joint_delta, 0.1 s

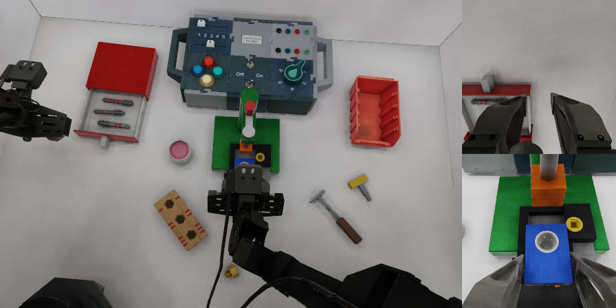R joints 59 29 37 80 -42 -33, 318 -10 61, 76 3 -64, 5 -100 0, 44. L joints 19 18 25 -5 40 25, 378 420 84, 14 -1 -99, 4 100 0, 30. Camera 154 16 774, 29 1 -96, 9 -100 1

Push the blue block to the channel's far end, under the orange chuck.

R475515477492509486456 L500500500500500500501
